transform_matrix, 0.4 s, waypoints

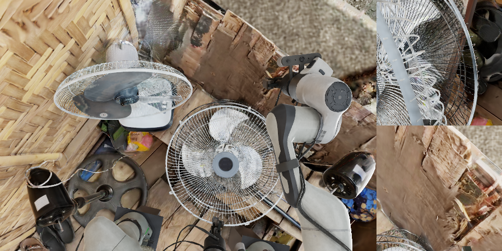R 692 -120 477, 37 19 -91, 35 -93 -5, 68. L 157 -30 307, 51 1 -86, -86 10 -51, 3. Camera 330 120 1469, 14 3 -99, 22 -98 0
right matrix: 0.859 0.353 0.371 0.692 0.301 -0.934 0.193 -0.120 0.414 -0.054 -0.909 0.477; gripper: 0.068
left matrix: -0.079 -0.857 0.509 0.157 -0.995 0.096 0.007 -0.030 -0.055 -0.506 -0.861 0.307; gripper: 0.003

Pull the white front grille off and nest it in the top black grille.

right matrix: 0.853 0.340 0.395 0.705 0.308 -0.940 0.146 -0.123 0.421 -0.003 -0.907 0.480
left matrix: -0.120 -0.793 0.597 0.184 -0.981 0.186 0.050 -0.052 -0.151 -0.580 -0.801 0.251; gripper: 0.000
